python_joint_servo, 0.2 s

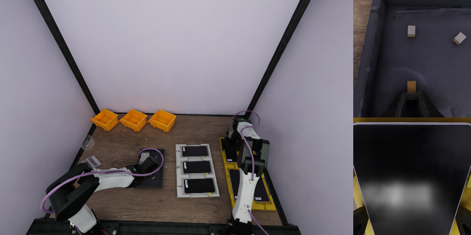R joints -11 135 110 -65 0 -11, 440 -393 17, -2 0 -100, -2 -100 0, 87. L joints -45 98 42 -6 -28 -42, 305 127 19, 63 6 -77, 9 -100 -1, 11. Camera -83 -48 859, 69 0 -73, 2 -100 1
right.servo_j([-0.195, 2.361, 1.919, -1.142, -0.002, -0.187])
right.gripper.move(0.087)
left.servo_j([-0.779, 1.705, 0.729, -0.102, -0.495, -0.727])
left.gripper.move(0.011)

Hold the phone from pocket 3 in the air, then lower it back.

right.servo_j([-0.195, 2.362, 1.921, -1.142, -0.002, -0.187])
right.gripper.move(0.088)
left.gripper.move(0.007)
